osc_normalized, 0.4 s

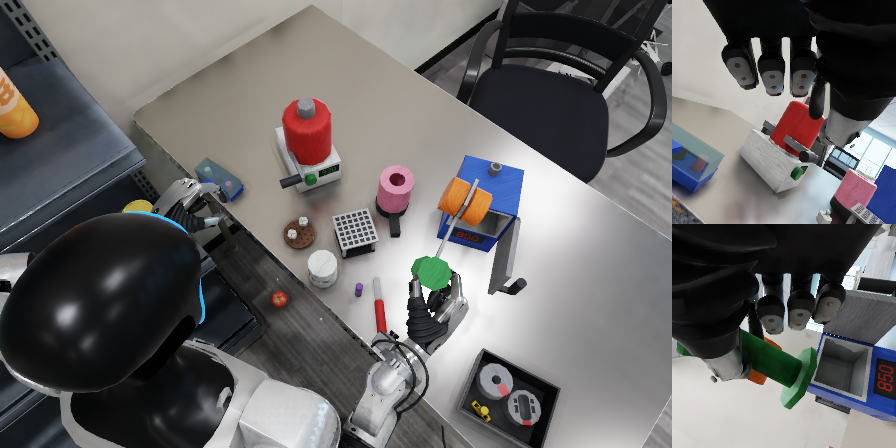R 252 -252 192, 77 53 36, -50 85 -18, 20, tips 13 -87 136, 13 -121 134, 15 -88 86, 26 -92 78, 38 -100 70. L 287 100 140, 32 -79 -51, 91 12 39, 20, tips 7 87 129, 6 123 129, 11 95 81, 26 99 78, 41 102 69. Camera 1 -184 781, 43 13 -89, 28 -96 0

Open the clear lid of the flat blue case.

[0.012, 0.083, -0.031, -0.473, 0.015, -0.014, 1.00, 0.000, 0.000, 0.000, 0.000, 0.000, 0.000, 0.000, 0.000, 0.000, 0.000, 0.000, 0.000, 0.000, 0.000, 0.000, 0.000, 0.000, 0.000, 0.000, 0.000, 0.000, 0.53, 0.000, 0.000, 0.000, 0.000, 0.000, 0.000, 0.000, 0.000, 0.000, 0.000, 0.000, 0.000, 0.000, 0.000, 0.000]
